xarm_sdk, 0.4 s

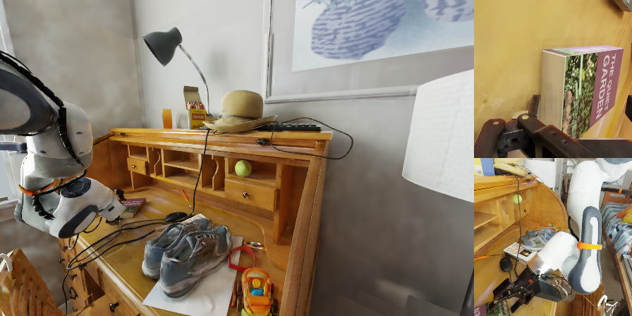R 552 270 38, 48 61 -63, 40 49 78, 87. Camera 311 -596 437, 78 59 -19, 61 -80 1
arm.set_servo_cartesian([551.8, 270.1, 38.1, 129.0, -0.3, 141.5])
arm.set_gripper_position(842)

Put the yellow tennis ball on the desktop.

arm.set_servo_cartesian([541.8, 254.4, 46.1, 129.9, -0.1, 140.7])
arm.set_gripper_position(850)
